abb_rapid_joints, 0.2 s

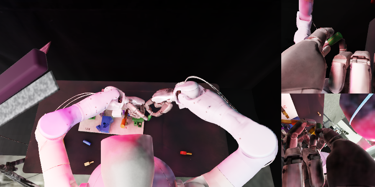R joints 134 -48 -50 99 -60 16 34, 374 -95 278, -48 41 -78, -77 -61 15, 5, tips -45 -82 194, -43 -94 193, -28 -74 101, -8 -76 93, 11 -84 84. L joints 101 -21 -31 74 -6 44 11, 356 -80 260, -84 -53 6, 32 -60 -73, 22, tips -46 80 194, -46 111 193, -28 79 96, -7 80 91, 12 87 82. Camera 74 -35 1201, 41 -1 -91, -3 -100 0
T_ROB_R: MoveAbsJ [134.1,-47.5,-50.4,98.8,-59.6,15.7,33.8], vmax, fine, tool0;
T_ROB_R: g_MoveTo 5.2;
T_ROB_R: Set_thumb [-45.2,-82.2,193.8];
T_ROB_R: Set_index [-43.1,-93.6,193.2];
T_ROB_R: Set_middle [-28.2,-74.5,100.9];
T_ROB_R: Set_ring [-8.4,-76.0,92.7];
T_ROB_R: Set_little [11.2,-84.0,83.8];
T_ROB_L: MoveAbsJ [100.7,-21.3,-31.3,73.9,-6.2,43.8,10.6], vmax, fine, tool0;
T_ROB_L: g_MoveTo 22.5;
T_ROB_L: Set_thumb [-46.4,79.9,193.6];
T_ROB_L: Set_index [-45.6,111.3,193.4];
T_ROB_L: Set_middle [-27.7,78.8,96.3];
T_ROB_L: Set_ring [-6.9,80.3,90.8];
T_ROB_L: Set_little [12.4,86.7,82.1];

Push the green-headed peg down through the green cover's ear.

T_ROB_R: g_MoveTo 0.0;
T_ROB_R: Set_index [-43.1,-93.7,193.3];
T_ROB_R: Set_ring [-8.4,-75.9,92.8];
T_ROB_L: MoveAbsJ [101.0,-21.2,-31.3,74.1,-5.5,43.7,9.8], vmax, fine, tool0;
T_ROB_L: g_MoveTo 14.5;
T_ROB_L: Set_thumb [-45.1,82.5,192.4];
T_ROB_L: Set_index [-44.5,107.9,192.1];
